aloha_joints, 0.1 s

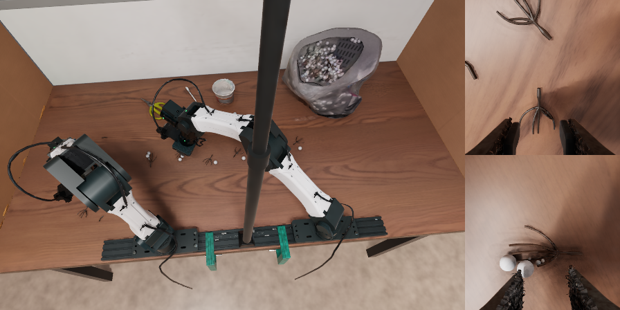R joints 52 143 122 -52 -4 -11, 334 193 38, 13 27 -96, 89 -45 -1, 27. L joints 46 98 57 -47 -8 -68, 180 478 53, -7 13 -99, 91 42 -1, 27. Camera -199 43 879, 51 -3 -86, -8 -100 -2
[0.798, 1.702, 0.999, -0.825, -0.131, -1.184, 0.30, 0.915, 2.500, 2.135, -0.908, -0.065, -0.193, 0.30]

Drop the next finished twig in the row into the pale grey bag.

[0.798, 1.702, 0.999, -0.825, -0.131, -1.184, 0.30, 0.928, 2.544, 2.236, -0.935, -0.067, -0.226, 0.30]
